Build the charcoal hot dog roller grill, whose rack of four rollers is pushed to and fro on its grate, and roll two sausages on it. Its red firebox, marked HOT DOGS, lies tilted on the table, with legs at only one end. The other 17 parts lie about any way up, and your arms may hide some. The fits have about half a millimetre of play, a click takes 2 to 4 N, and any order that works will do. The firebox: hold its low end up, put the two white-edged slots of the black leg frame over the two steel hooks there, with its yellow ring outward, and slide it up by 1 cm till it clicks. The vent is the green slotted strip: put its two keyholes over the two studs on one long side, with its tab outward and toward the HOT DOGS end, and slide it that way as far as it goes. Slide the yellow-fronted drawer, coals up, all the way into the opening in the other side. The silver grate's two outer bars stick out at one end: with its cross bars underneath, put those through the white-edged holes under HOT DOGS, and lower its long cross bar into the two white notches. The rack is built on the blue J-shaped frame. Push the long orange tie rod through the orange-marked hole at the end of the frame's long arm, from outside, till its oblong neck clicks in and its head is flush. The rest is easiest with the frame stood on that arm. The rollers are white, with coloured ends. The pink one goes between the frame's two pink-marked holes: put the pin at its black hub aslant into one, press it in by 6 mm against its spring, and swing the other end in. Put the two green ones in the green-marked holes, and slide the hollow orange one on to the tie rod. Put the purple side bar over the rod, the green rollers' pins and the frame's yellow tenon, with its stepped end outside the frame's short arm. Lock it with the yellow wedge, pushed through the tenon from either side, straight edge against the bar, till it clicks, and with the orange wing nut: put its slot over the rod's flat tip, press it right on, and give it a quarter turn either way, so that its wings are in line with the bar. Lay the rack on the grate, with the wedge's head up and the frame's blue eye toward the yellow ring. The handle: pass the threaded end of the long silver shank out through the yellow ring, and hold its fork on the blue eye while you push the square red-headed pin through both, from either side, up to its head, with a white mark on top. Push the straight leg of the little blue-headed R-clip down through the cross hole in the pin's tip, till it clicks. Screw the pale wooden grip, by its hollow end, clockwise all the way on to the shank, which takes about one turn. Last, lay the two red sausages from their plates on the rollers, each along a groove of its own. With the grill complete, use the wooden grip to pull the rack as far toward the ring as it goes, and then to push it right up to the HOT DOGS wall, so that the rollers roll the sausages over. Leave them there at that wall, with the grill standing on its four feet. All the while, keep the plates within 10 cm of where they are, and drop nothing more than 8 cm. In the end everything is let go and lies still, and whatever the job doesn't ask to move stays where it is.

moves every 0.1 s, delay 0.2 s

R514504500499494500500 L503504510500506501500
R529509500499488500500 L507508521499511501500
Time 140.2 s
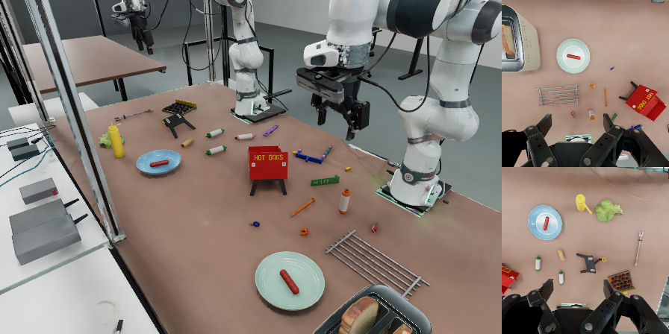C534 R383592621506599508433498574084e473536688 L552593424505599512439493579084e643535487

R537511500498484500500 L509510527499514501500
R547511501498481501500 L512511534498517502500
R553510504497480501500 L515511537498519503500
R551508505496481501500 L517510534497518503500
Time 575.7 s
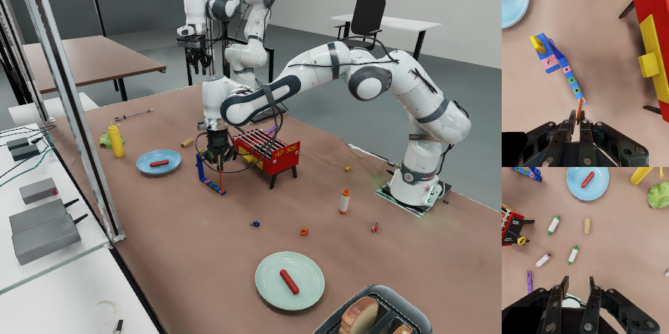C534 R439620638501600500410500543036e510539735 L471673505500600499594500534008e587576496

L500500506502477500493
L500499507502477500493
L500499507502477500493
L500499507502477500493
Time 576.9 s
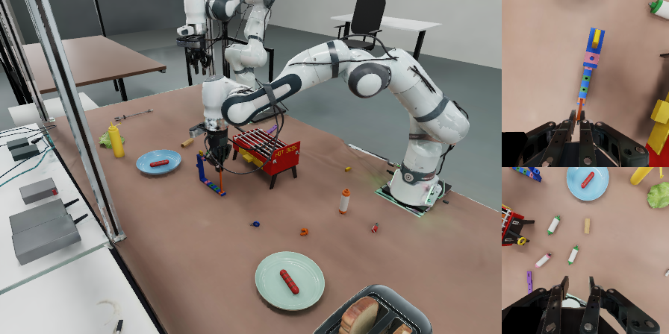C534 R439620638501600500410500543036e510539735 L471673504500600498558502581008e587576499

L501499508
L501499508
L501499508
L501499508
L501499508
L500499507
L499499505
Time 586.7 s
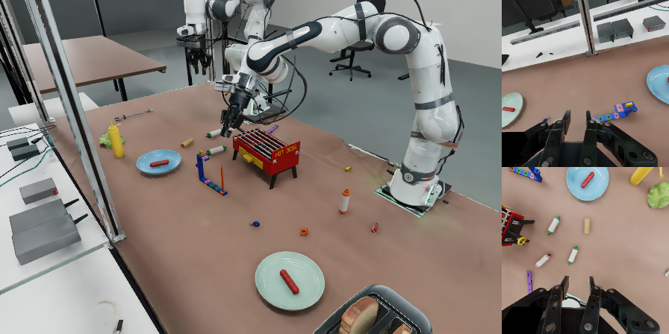C534 R439620638501600500410500543036e510539735 L477641512462578450440520577026e612550515

L526528502508492510500
L511531498506493508500
L497534496504494506500
L490526495502496504500
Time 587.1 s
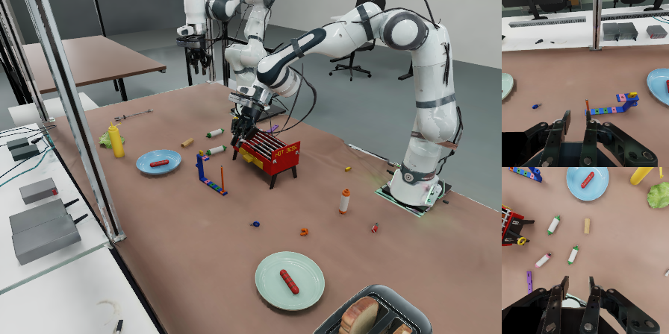C534 R439620638501600500410500543036e510539735 L486653514457577454433506574026e615547515

L481529494501497503500
L474533493500497503500
L469535491499497504500
L465539490499498504500
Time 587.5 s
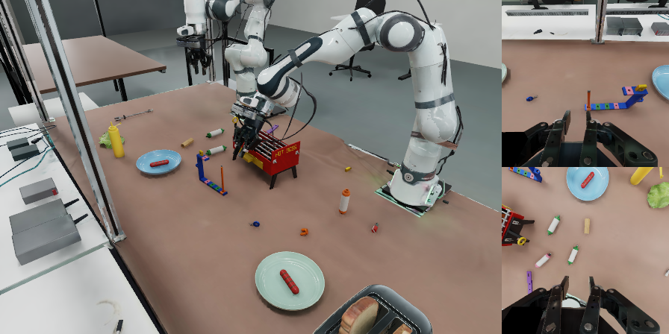C534 R439620638501600500410500543036e510539735 L488663513457578455431503572026e612550515

L464538490499498504500
L466534491499498503500
L470521492499498504500
L473515494499498504500
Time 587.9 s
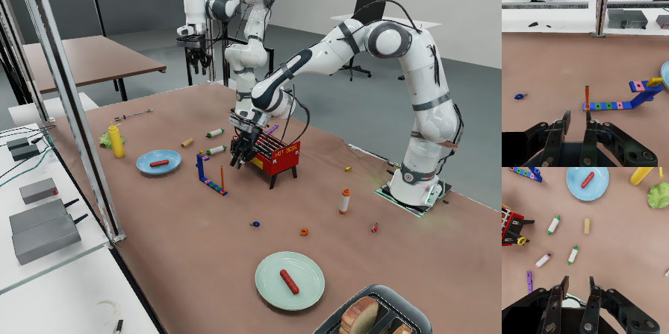C534 R439620638501600500410500543036e510539735 L484676512457579456430502572026e605556517

L475511494499498504500
L477509494498498504500
L478509494498499504500
L479508494499499504500
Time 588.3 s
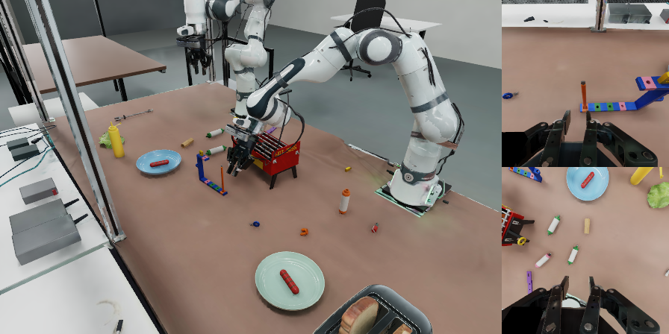C534 R439620638501600500410500543036e510539735 L481683511457579456430502572026e600561518

L480507494499499504500
L480506494499498503500
L481505494499498503500
L481505494499498503500
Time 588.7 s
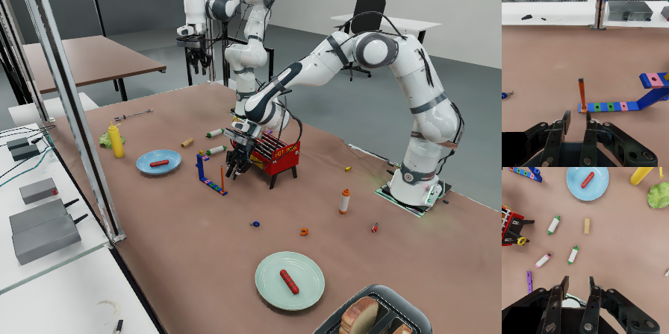C534 R439620638501600500410500543036e510539735 L480686510457579456430502572026e598564519

L482503495499498504500
L483501496499498504500
L483499496499499504500
L483497496499499504500
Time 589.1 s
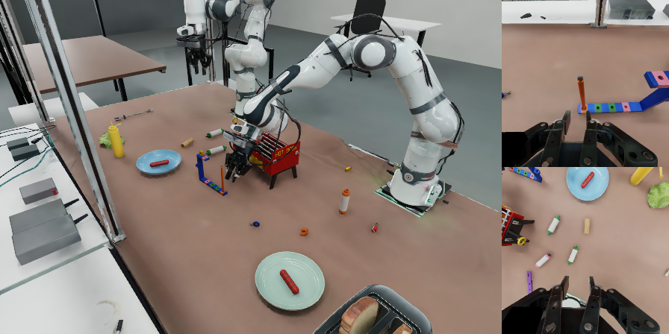C534 R439620638501600500410500543036e510539735 L479689509457579456430502572026e597565519

L484496496499499504500
L484496496499498503500
L484496496499498503500
L485496496498498503500
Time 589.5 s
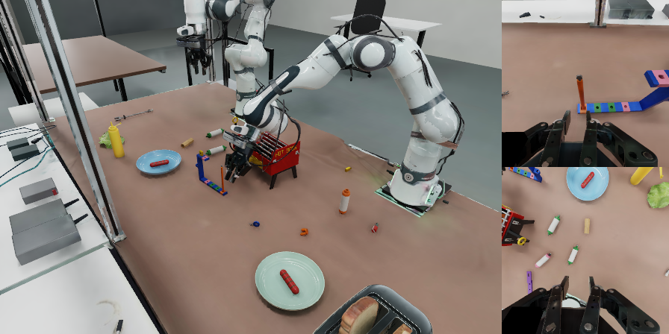C534 R439620638501600500410500543036e510539735 L478689510457579456431502572026e597566519

L485496496498498503500
L485497496498498503500
L485497496498498503500
L484500494498498503500
L482503492498498503500
L480506490499498503500
L479508489499498503500
L478509488499498503500
L477509489499499504500
L478508490499499504500
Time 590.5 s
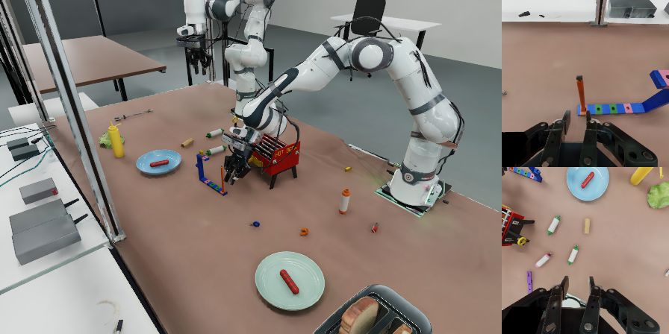C534 R439620638501600500410500543036e510539735 L478691508457579456430502572026e595567519

L478507491498499504500
L480505493498498504490
L481504495498498504490
L482503496499499504487
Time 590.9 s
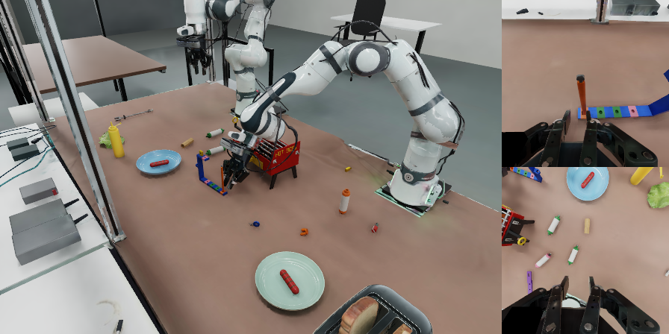C534 R439620638501600500410500543036e510539735 L476695506457579456430502572026e593570518

L483502495499499503500
L484502495499499503500
L484502495498498503500
L484502495498499503500
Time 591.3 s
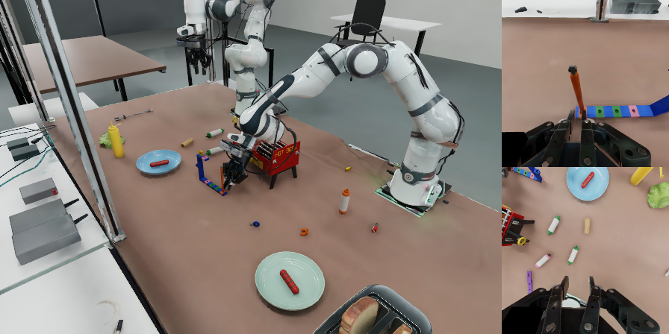C534 R439620638501600500410500543036e510539735 L475697506457579456430502572012e592572519

L484503496498499504500
L484503496499499504500
L484503496499498504500
L484502495498498504500
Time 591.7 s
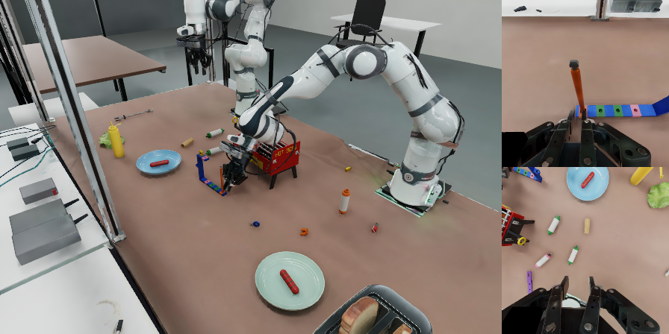C534 R439620638501600500410500543036e510539735 L475698506457579456430502572012e592573519

L484502496498498504500
L484502496498499504500
L484502496498499503500
L485501496498499503500
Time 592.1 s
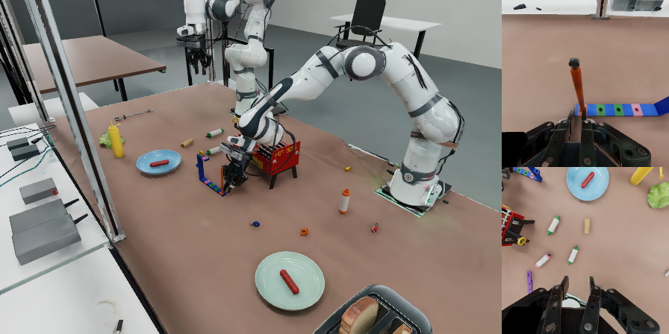C534 R439620638501600500410500543036e510539735 L475700506457579456430502572012e591574519

L485501495498499503500
L486501495498499503500
L486501495498499503500
L486501495498499503500
L486501495498499503500
L486501495498499503500
L487501496499499503500
